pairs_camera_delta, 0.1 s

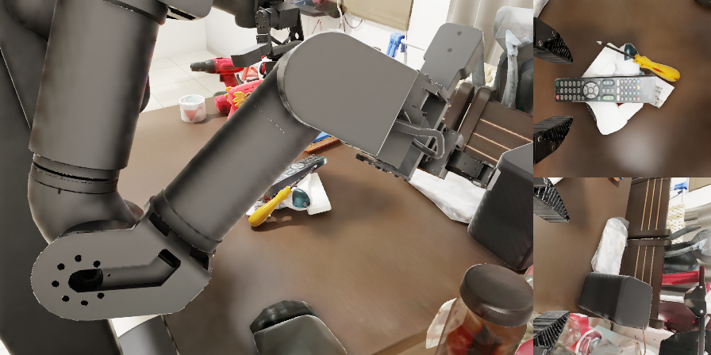R 262 -21 605, 56 14 82, 72 41 -56, 105. L 66 -123 958, 16 90 40, -64 -21 74, 69. Camera 598, -1 -83 -56

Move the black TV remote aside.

L: position x=+4 y=+10 z=+6 rotation rx=-0.1 ry=+0.1 rz=-0.1 grip=-1
